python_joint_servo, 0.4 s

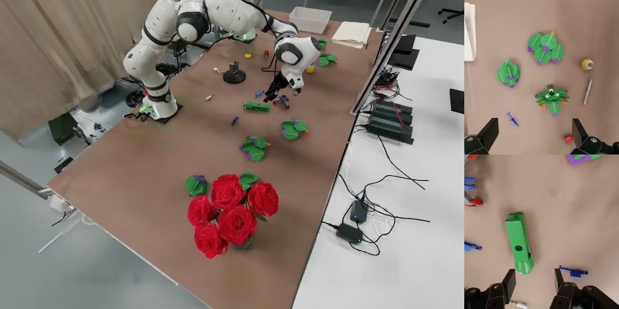R joints 13 42 13 -78 -2 91 9, 532 -274 130, -48 -11 -87, 29 -96 -4, 52. L joints 0 0 -5 -94 -1 95 -5, 567 487 438, 2 -3 -100, 2 -100 4, 88. Camera 859 -1159 866, -32 51 -80, 86 50 -3
right.servo_j([0.227, 0.739, 0.227, -1.367, -0.040, 1.590, 0.157])
right.gripper.move(0.052)
left.servo_j([-0.001, 0.000, -0.086, -1.645, -0.026, 1.666, -0.080])
left.gripper.move(0.088)

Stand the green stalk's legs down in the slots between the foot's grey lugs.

right.servo_j([0.304, 0.863, 0.227, -1.310, -0.067, 1.599, 0.202])
right.gripper.move(0.053)
